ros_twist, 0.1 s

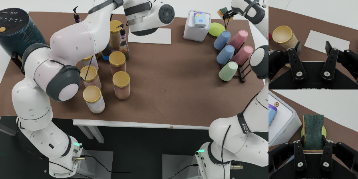R 790 -517 159, 38 19 -90, 46 -89 0, 46. L 617 3 291, 67 24 -71, 32 -95 -2, 60. Camera -196 18 1077, 44 2 -90, 5 -100 0

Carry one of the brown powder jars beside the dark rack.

right_twist: {linear: {x: 0.016, y: -0.001, z: -0.083}, angular: {x: 0.00, y: 0.04, z: 0.04}}
right_gripper: {position: 0.022}
left_twist: {linear: {x: -0.046, y: 0.021, z: 0.060}, angular: {x: -0.01, y: 0.09, z: -0.20}}
left_gripper: {position: 0.060}
